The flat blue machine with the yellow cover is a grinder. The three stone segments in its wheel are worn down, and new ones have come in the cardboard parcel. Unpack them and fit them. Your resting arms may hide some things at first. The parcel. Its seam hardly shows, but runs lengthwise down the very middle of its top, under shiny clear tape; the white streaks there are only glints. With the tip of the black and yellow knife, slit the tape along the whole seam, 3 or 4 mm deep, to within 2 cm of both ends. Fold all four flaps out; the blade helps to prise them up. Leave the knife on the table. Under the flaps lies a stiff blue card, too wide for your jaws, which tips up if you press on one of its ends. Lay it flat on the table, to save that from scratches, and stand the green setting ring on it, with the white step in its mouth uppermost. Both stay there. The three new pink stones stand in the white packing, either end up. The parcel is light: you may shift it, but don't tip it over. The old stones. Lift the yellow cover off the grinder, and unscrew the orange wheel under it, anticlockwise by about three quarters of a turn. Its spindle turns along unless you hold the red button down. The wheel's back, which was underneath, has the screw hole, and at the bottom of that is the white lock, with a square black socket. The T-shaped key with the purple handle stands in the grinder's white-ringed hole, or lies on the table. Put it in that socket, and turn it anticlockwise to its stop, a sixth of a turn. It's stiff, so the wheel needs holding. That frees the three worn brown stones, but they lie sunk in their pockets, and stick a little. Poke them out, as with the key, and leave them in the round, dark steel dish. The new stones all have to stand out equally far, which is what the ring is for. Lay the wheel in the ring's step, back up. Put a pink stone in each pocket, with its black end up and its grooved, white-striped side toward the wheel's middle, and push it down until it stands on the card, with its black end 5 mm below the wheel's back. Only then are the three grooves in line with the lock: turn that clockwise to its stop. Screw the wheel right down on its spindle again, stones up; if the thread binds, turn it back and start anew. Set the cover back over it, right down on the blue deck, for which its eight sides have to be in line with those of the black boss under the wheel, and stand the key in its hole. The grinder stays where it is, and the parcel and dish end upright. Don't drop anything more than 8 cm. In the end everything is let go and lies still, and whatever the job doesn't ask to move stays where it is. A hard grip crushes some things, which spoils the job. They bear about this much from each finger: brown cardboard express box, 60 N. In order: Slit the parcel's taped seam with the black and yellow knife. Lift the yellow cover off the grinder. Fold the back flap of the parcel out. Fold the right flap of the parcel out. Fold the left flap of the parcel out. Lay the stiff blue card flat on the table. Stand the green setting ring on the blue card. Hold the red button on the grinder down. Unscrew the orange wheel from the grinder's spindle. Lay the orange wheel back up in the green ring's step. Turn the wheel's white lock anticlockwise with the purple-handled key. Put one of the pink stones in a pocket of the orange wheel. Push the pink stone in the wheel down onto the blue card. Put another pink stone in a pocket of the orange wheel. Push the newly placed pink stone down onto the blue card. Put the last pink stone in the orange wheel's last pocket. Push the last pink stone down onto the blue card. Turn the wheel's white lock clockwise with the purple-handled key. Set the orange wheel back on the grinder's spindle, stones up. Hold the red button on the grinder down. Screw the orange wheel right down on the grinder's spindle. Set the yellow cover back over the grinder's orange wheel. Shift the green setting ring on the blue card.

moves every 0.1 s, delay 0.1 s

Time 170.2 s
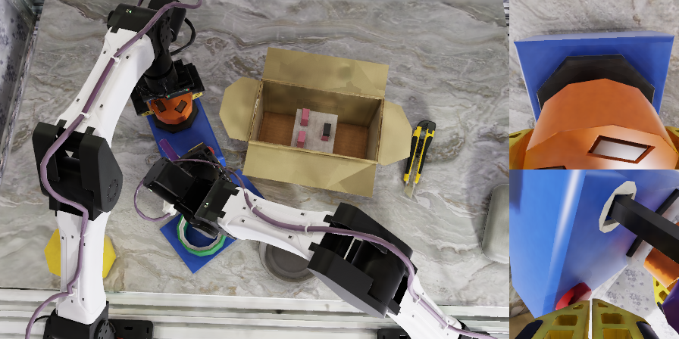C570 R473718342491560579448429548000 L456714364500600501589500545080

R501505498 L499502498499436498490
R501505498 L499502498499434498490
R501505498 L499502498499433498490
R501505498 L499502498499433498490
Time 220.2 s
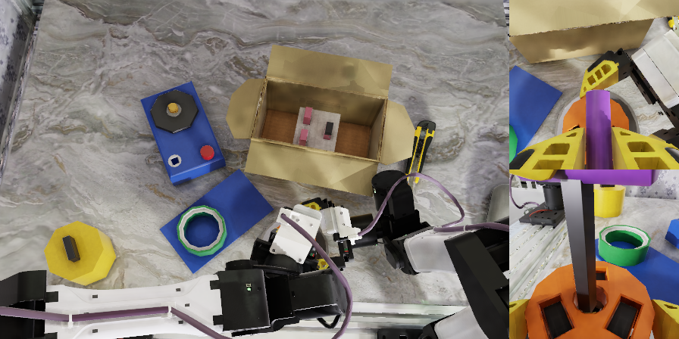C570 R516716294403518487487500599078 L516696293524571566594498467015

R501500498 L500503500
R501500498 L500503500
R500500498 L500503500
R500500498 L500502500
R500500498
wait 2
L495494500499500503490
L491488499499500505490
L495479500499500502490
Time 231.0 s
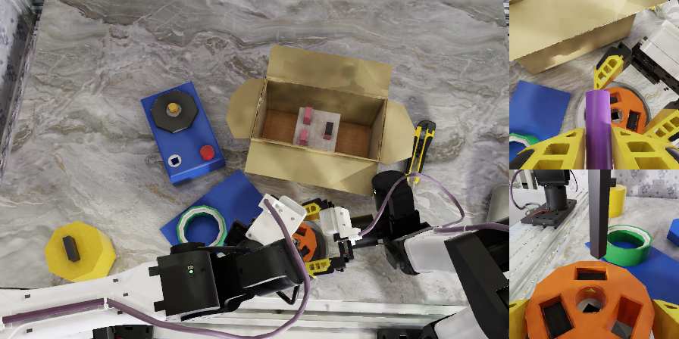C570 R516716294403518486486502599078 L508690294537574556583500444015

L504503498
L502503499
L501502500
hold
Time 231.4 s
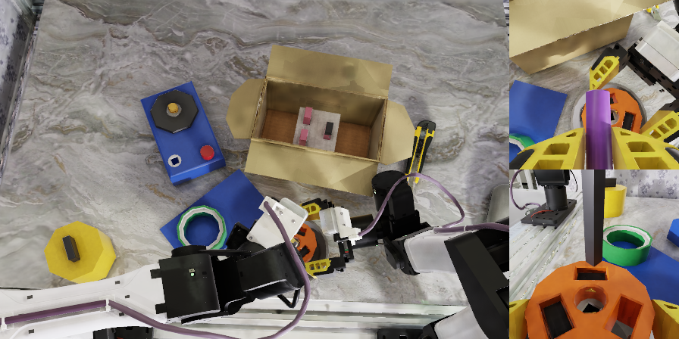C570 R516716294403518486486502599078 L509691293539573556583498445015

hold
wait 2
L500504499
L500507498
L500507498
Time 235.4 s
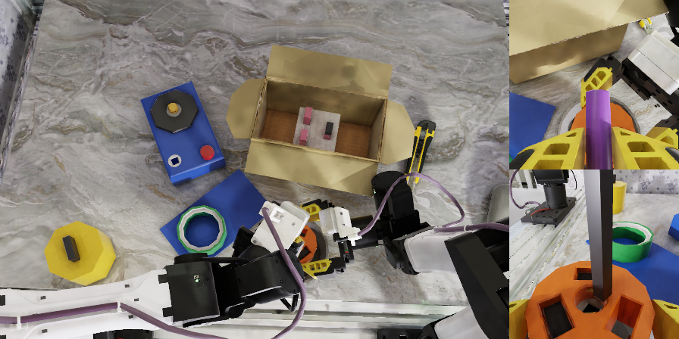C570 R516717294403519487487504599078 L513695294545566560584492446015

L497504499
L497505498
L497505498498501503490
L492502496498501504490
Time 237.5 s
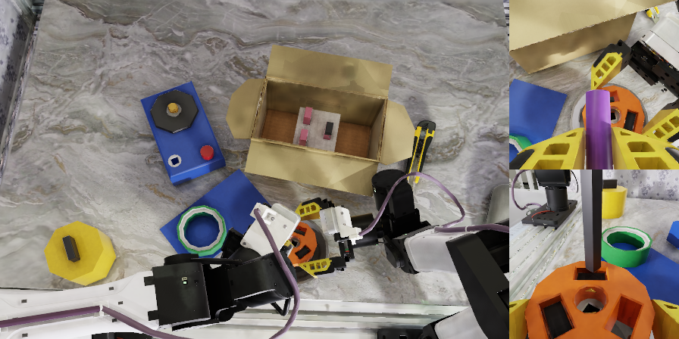C570 R516716294403518486486501599078 L508692292541570559584496446015

L505494502501500496490
L504496501501500497490
L504497501501500497490
L504498501
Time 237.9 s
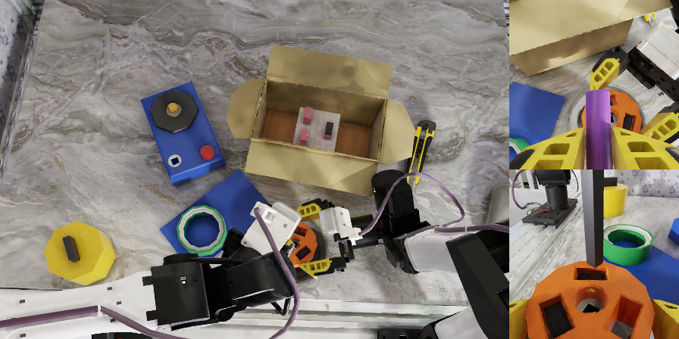C570 R516716294403519486486502599078 L509691293542569559584495446015

L503499501
hold
hold
L499502500
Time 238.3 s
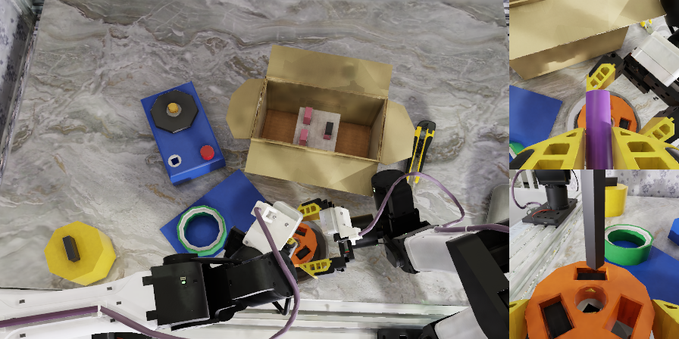C570 R516716294403519486486502599078 L510690293544567560584493446015

L499502500
L498502500
L498503500
L499502500
L498502500
L498502500
L499502500
L500501500
L500500500
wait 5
L500496500497500506490
L500491500494500512490
L501496500494500511490
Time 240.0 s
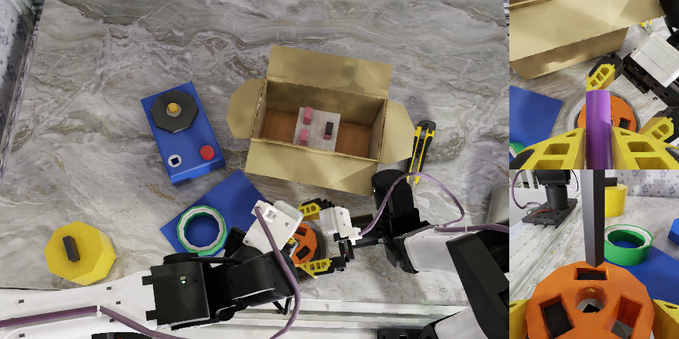C570 R516716294403519486486502599078 L510688293543568559584494446015

L497510498495500510490
L491522496495500510490
L492524497496500508490
L494524498496500506490
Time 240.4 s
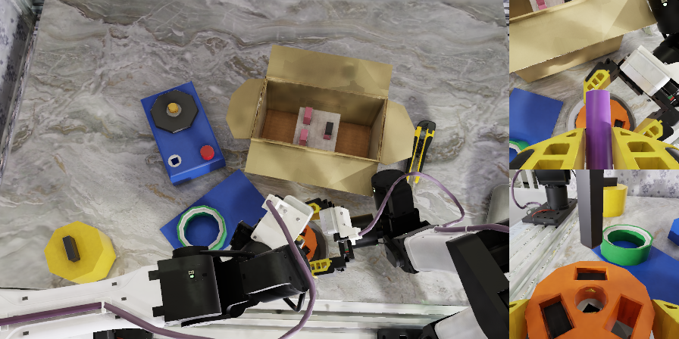C570 R516716294403519486486502599078 L512685293540571558584497446015

L495523498497500505490
L496521498497499505490
L498517499497499504490
L498515499498499503490
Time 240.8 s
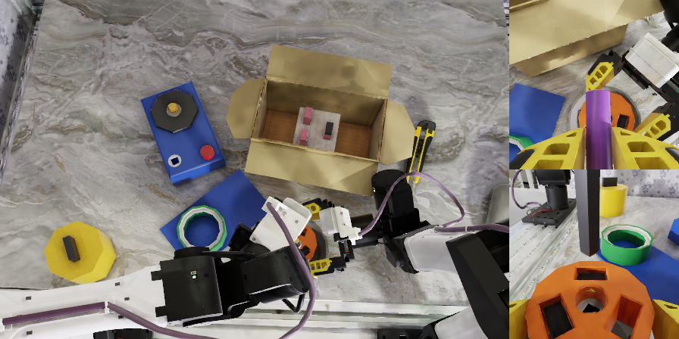C570 R516716294403519486486502599078 L511688292539572557584498446015

L498514499498500503490
L498513499498499503490
L498513499498499503490
L499512499498499503490
L498510499
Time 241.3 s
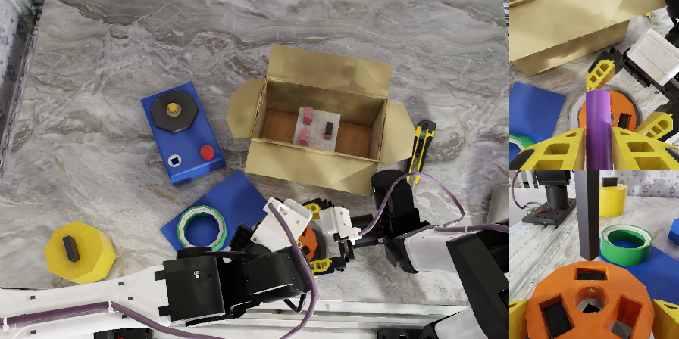C570 R516716294403519486486502599078 L511690292537573557584499446015

L499505499
hold
hold
hold
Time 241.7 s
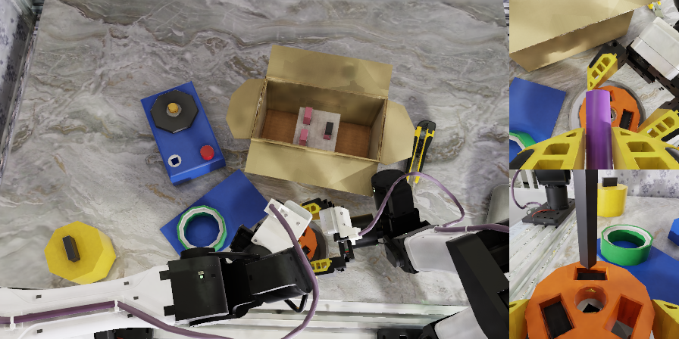C570 R516716294403519486486502599078 L510691292536574556584500446015

L499503501
L499506502
L499506502
L501503503
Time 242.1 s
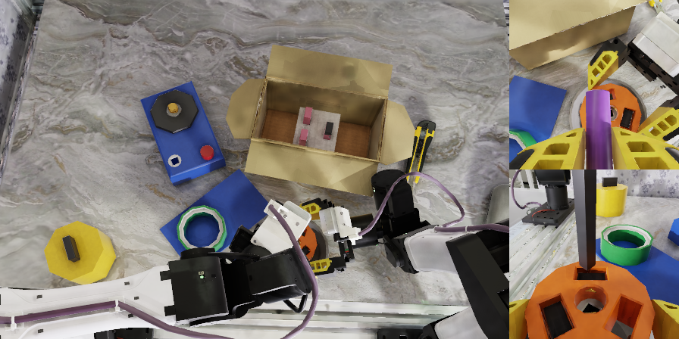C570 R516716294403519486486502599078 L510693292535575556584500446015

L503499503
L503498503
L503499503
L503501503
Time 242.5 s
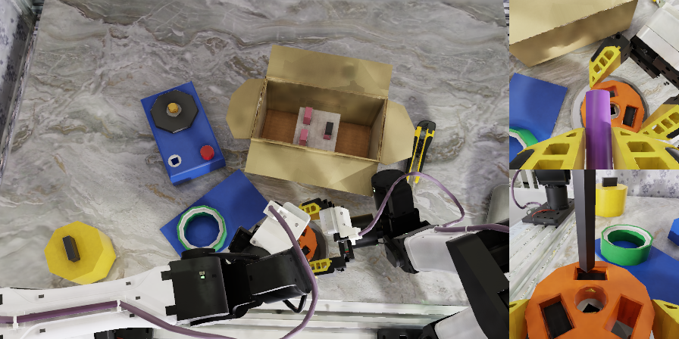C570 R516716294403519486486502599078 L509693292535575556584501446015

L502503503
L502504502
L502506502
L502509501
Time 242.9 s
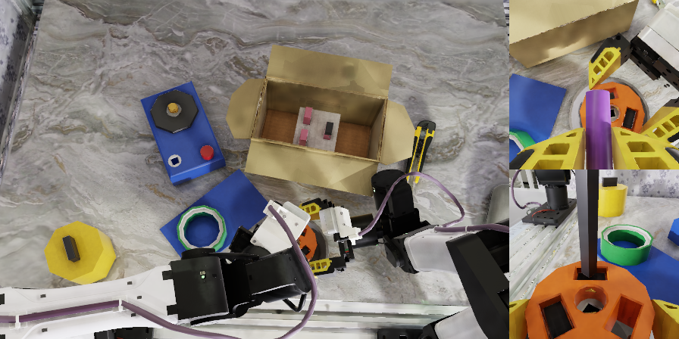C570 R516716294403519486486502599078 L510694292535575556584500446015

L501511501
L501512501
L502509501
L502509501
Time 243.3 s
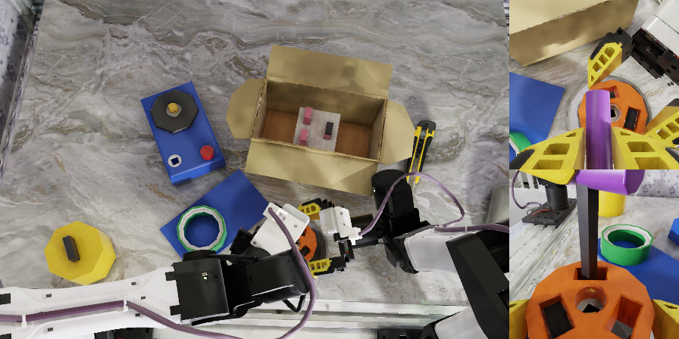C570 R516716294403519486486502599078 L510697292536575556584500446015

L501508501
L501508501
L501509501
L501509501
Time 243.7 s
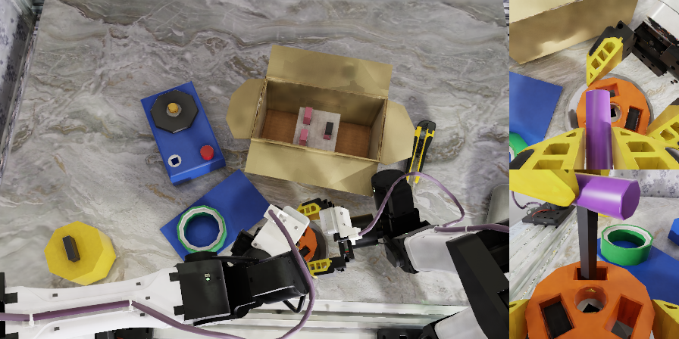C570 R516716294403519486486502599078 L510700292536575556584500446015

L501508501
L501504502
L501501502
hold
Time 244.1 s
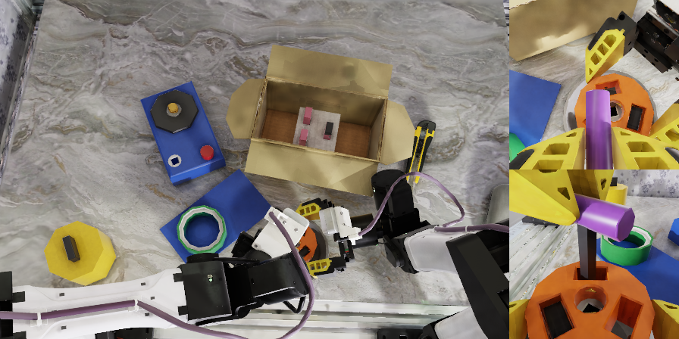C570 R516716294403519486486502599078 L510703292536575556584500446015

hold
L497492501500501501490
L493484500
L492475499
L492465499
L495454500502501498490
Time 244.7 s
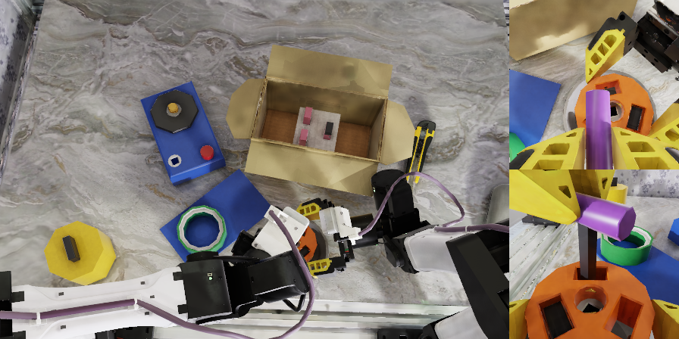C570 R516716294403519486486502599078 L510701292535576555584499446015

L497449501503501496490
L497460501503501496490
L497470501502501497490
L496479500
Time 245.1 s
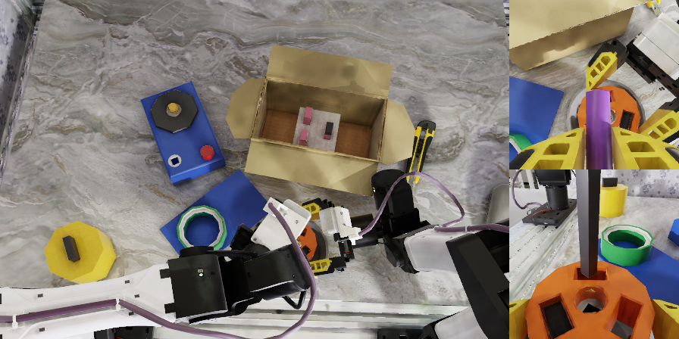C570 R516716294403519486486502599078 L511693293538574555584498446015

L495482500
L498484496501494501490
L501485492501487503490
L506487491501481503490
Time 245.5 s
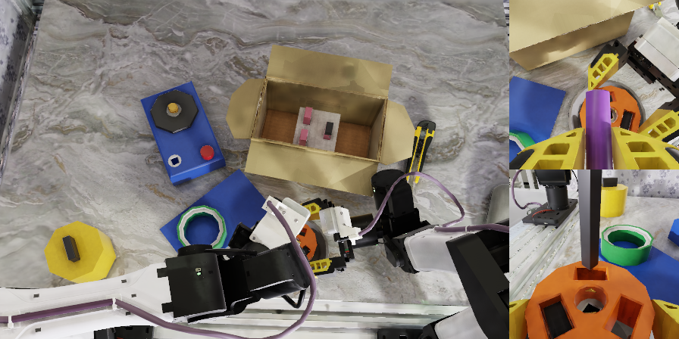C570 R516716294403519486486502599078 L510690293536574556585498448015

L507499489501478506490
L506503492501477504490
L505499495502478501490
L504494498503480499490
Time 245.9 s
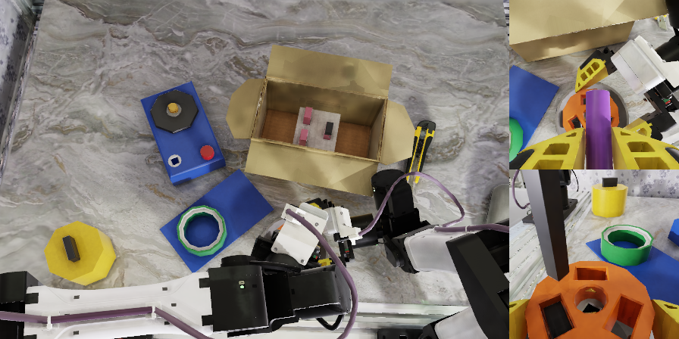C570 R516716294403519486486502599078 L517688289526576560593498463015

L502494499503485499490
L497496499503490501490
L493499499503494503490
L493502498503496504490
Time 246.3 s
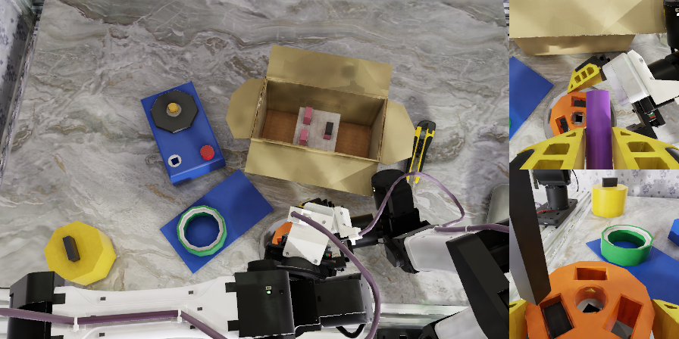C570 R516716294403519486486502599078 L520687289522575563597493476015

L495505498504497504490
L496508498504498504490
L496511499504499504490
L495511499503499505490
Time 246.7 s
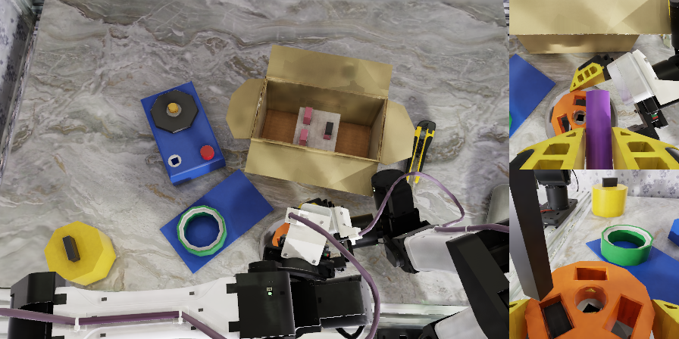C570 R516716294403519486486502599078 L519687289520575563597492478015

L496513499503499505490
L498512499503499504490
L498512499503499504490
L497511499503499504490
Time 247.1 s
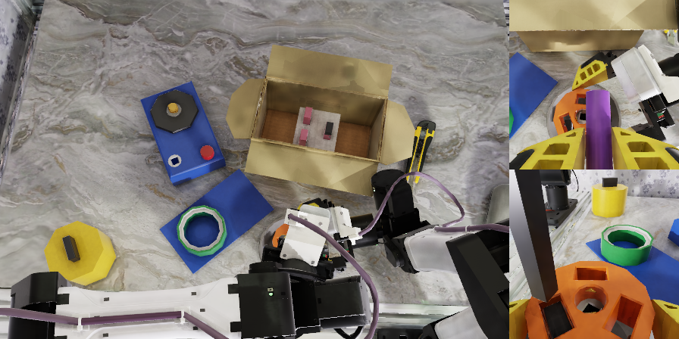C570 R516716294403519486486502599078 L519689289519575563597494478015

L498509499503499503490
L498508499503499503490
L498507499503499503490
L498507499503499503490
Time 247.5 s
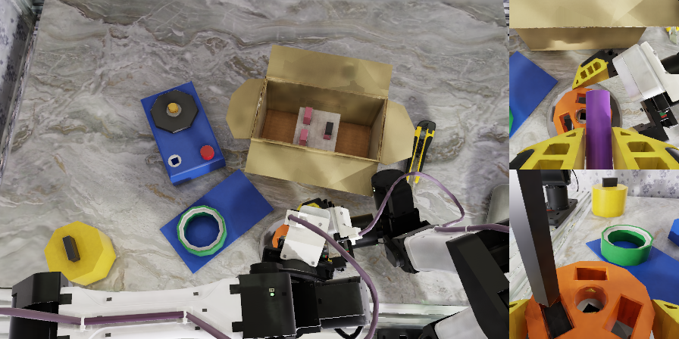C570 R516716294403519486486502599078 L519690289519575563597494478015

L498506499503500503490
L498504499503500502490
hold
hold
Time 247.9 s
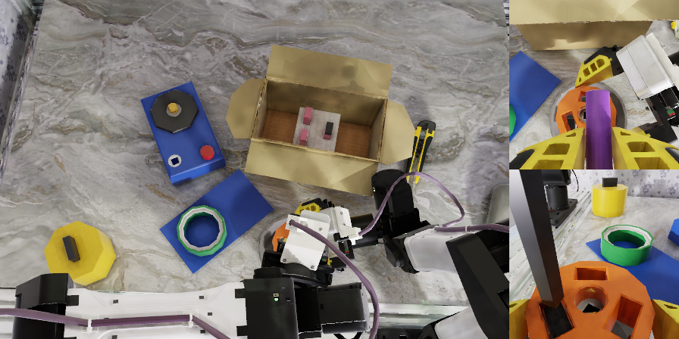C570 R516716294403519486486502599078 L518692289517574565597497478015

hold
hold
hold
hold
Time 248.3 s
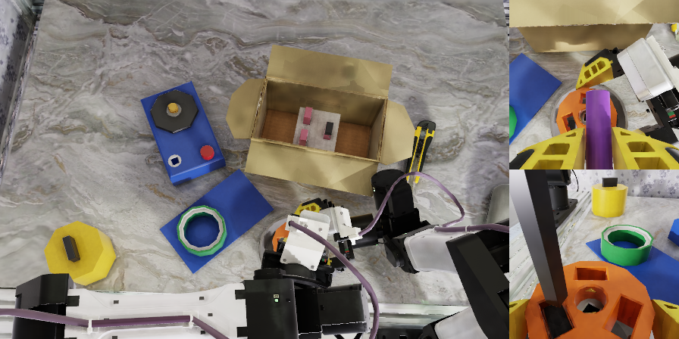C570 R516716294403519486486502599078 L518692289517573566598497478015

L501502498
L501504497
L501504497
L500503498
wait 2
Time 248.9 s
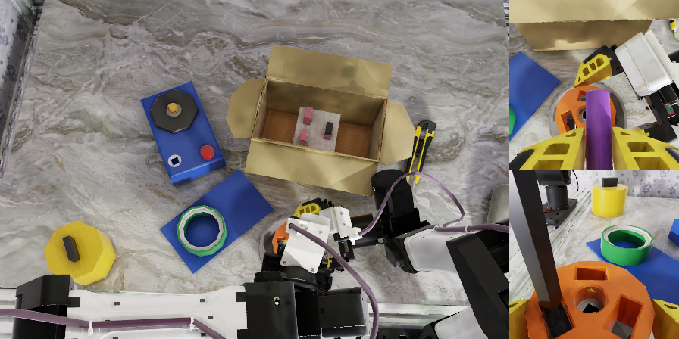C570 R516716294403519486486502599078 L518692288517573566597497478015

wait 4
L501503500
L500504500
L502505500
L503504500500500498490
L505506501
L505509500
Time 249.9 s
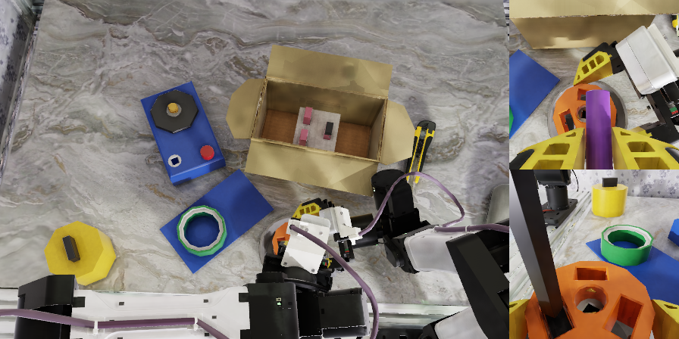C570 R516716294403519486486502599078 L518694288517573566598497478015

L504511500
L503512500
L503512499
L501511499
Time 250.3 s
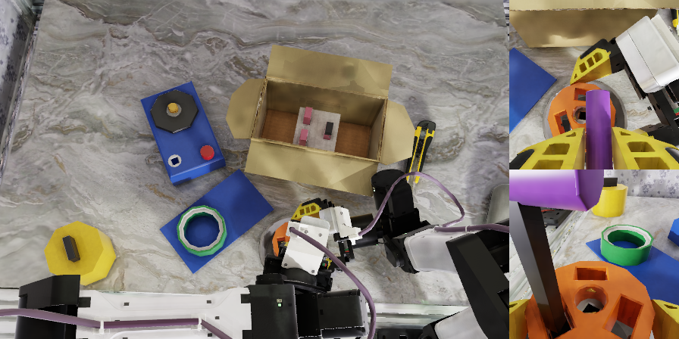C570 R516716294403519486486502599078 L519697288518572567598496478015

L500510499
L499511499498500501490
L498510498
L499507498
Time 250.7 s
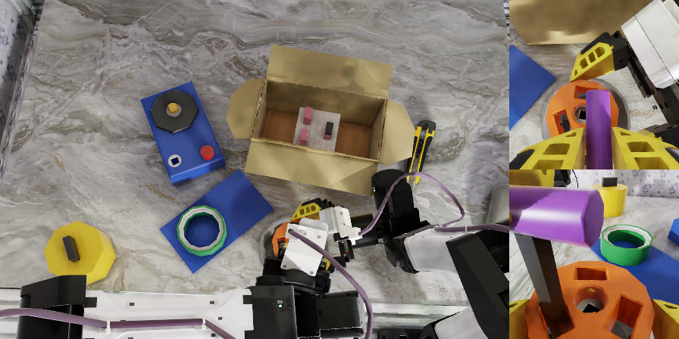C570 R516716294403519486486502599078 L519700288517572567598497479015

L499505498
L500502499
L500502499
L500502499
L500502499
hold
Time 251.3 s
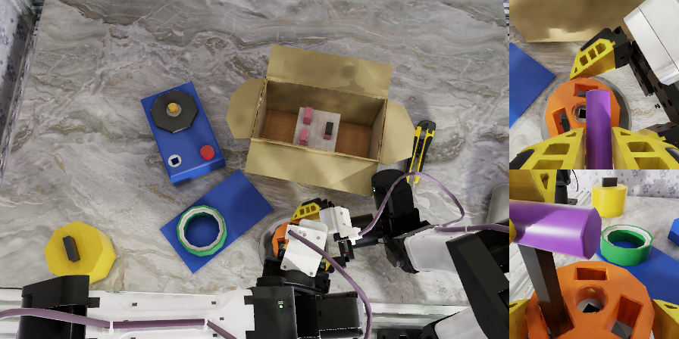C570 R516716294403519486486502599078 L518701288517572567598497479015

hold
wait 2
L494493499499500504490
L488485498498500508490
L489475499498499507490
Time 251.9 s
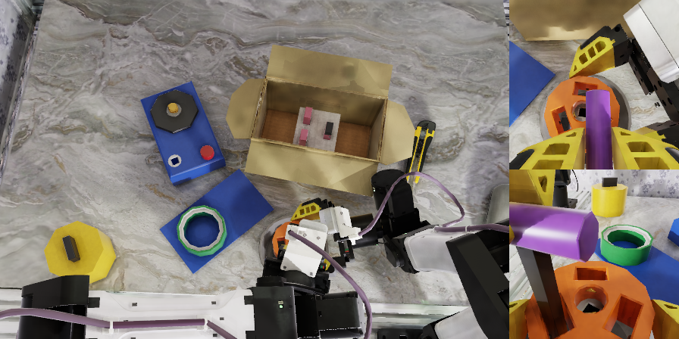C570 R516716294403519486486502599078 L518701288517573566598497478015

L490467500499499506490
L496465501500498502490
L501464501500498499490
L501473502
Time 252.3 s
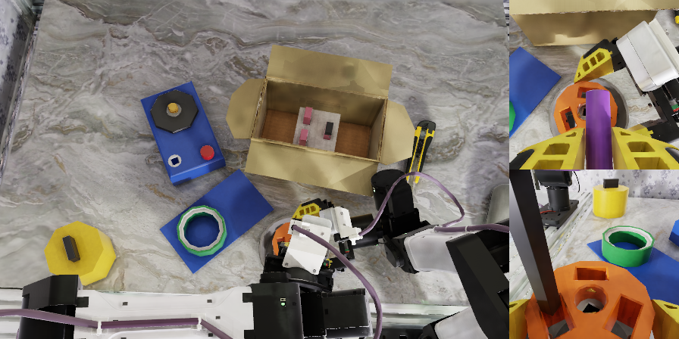C570 R516716294403518485485502599078 L519693287515574565598498479015

L499483502
L495493501
L496495501
L497493501
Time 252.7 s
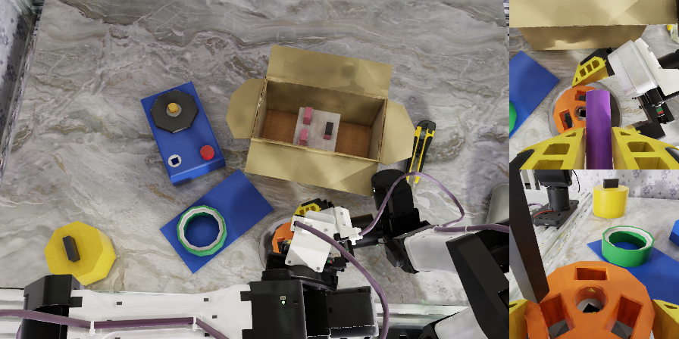C570 R516716294403518485485502599078 L519689287516575565598497479015

L498493501
R498487504505501502490 L499493501
R497472508511501504490 L499495501
R489467510513504506490 L484494505501497501490
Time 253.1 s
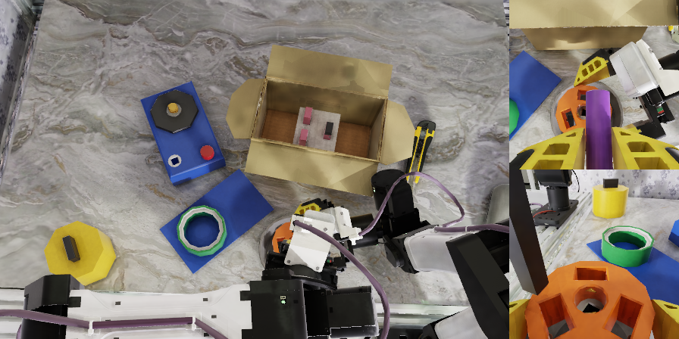C570 R516715294403518486485500599078 L519688287515575564598498480015

R481466510513506508490 L470493509501495502490
R476473510511508508490 L457490511501493502490
R480479507508507508490 L458491510500493501490
R479487507501509505490 L456491515501492501490
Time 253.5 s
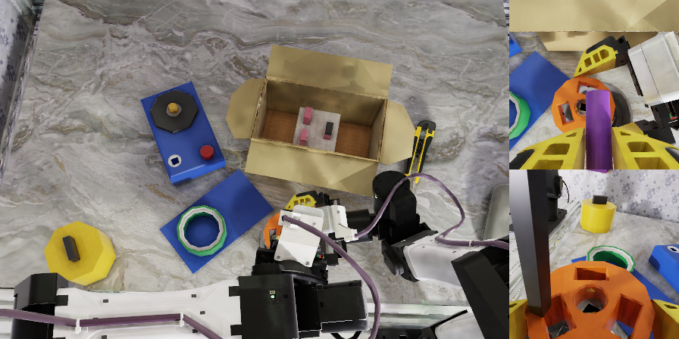C570 R511707296401514491489487599078 L513686289512575565599498483015

R479497506494511501490 L455493518501491501490
R478504504489512499490 L452495520501490501490
R477505502489512499490 L450495528501489501490
R475504503490512499490 L452497534502488501490
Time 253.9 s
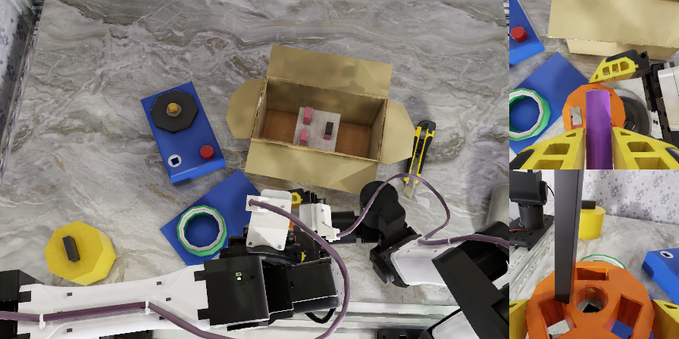C570 R504707297401514498497491600078 L503684294508576565600496493015

R476502508493514499490 L459497532503489499490
R476499513495515499490 L464499531503491499490
R474496517497516500490 L468500531503492498490
R472494519499516501490 L470500534503492498490
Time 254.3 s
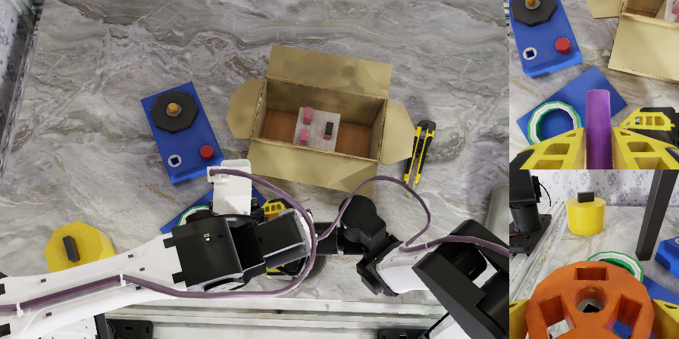C570 R497711294402518503503501600078 L490685305496576565600499508015

R479493518500514502490 L481499524503495497490
R479491518501514502490 L481499522503496497490
R477489518502514503490 L478499523503495497490
R471487518503514504490 L472500528503493497490
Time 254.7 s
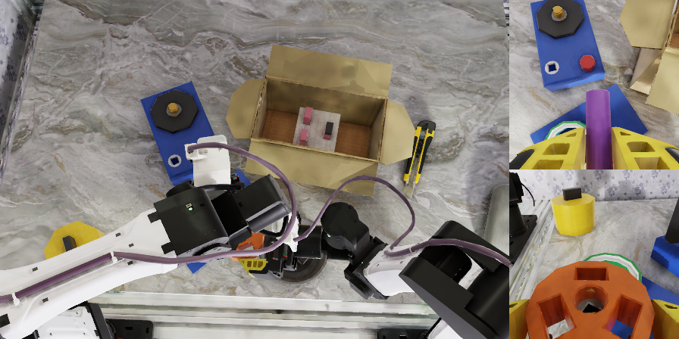C570 R491712296403521511512504599078 L481686314488575564598500518015

R478489517502512503490 L478498523503495497490
R479489517502513503490 L479499521503496497490
R478488517502514503490 L478499523503496497490
R472489516501514503490 L473500527503494497490
